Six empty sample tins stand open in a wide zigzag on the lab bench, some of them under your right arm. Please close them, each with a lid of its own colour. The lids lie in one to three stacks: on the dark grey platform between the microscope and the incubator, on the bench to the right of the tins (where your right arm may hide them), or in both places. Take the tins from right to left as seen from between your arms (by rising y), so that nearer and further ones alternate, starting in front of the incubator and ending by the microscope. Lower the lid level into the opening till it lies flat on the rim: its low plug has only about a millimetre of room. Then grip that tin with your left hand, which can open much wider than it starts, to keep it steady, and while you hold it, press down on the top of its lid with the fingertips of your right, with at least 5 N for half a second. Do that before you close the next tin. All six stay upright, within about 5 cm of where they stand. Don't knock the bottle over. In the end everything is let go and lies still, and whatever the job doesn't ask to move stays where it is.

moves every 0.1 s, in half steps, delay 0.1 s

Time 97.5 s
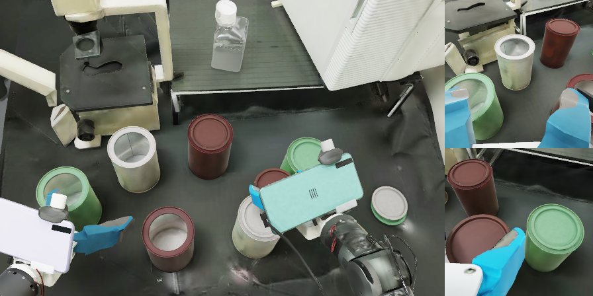C561 R535682331470564571592501539083 L451683315528556578594500467094

R439486475508476502500
R426488468508470502500
R449486480508480502500
R448484479510478503500
R436484476510476503500
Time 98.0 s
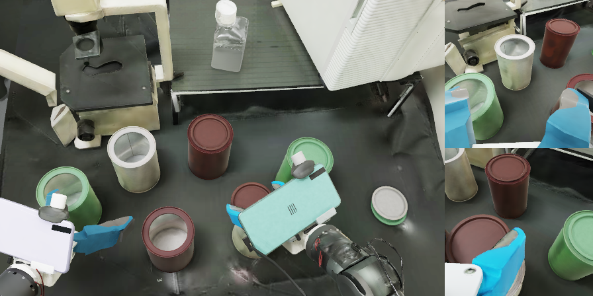C561 R524684323459565564584501554083 L451683315528556578594500467094

R425484470512470504500
R443480484511480506500
R443478488511480506500
R432480483511476506500
R423484478511472506500
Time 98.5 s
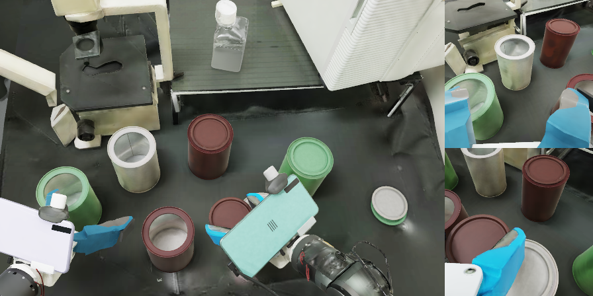C561 R512686315448565556574501567083 L451683315528556578594500467094

R437484487511478506500
R444484491511482506500
R446484492508484506500
R450484492508486506500
R456482498508488506500
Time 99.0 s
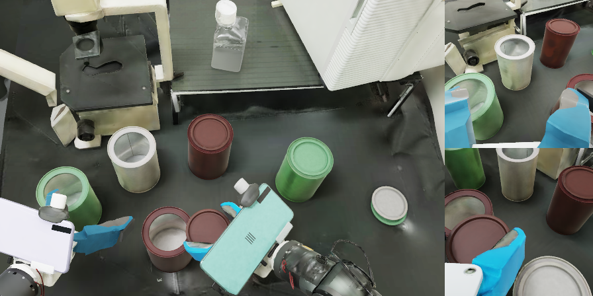C561 R502688309440565547563501578083 L451683315528556578594500467094

R462480500507490508500
R467480503508492506500
R467478503510494507500
R469478504510494507500
R471476508507496508500
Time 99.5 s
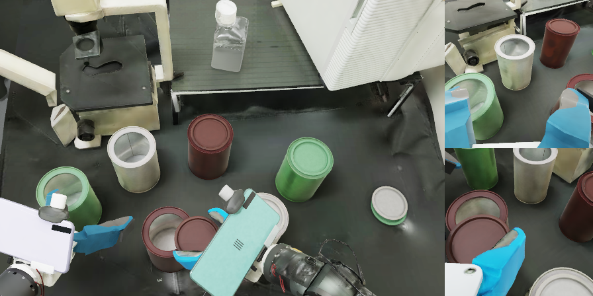C561 R497688306438565543557501582083 L451683315528556578594500467094

R471480508507496508500
R476478508507496508500
R478474511507496508500
R482476513508498506500
R484476514508498506500
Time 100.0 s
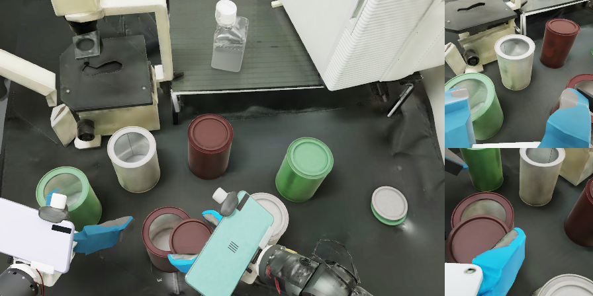C561 R495689305436565541555501583083 L451683315528556578594500467094

R487472516509502509500
R487472516509500509500
R488476514507500508500
R494484508504500505500
R497490505
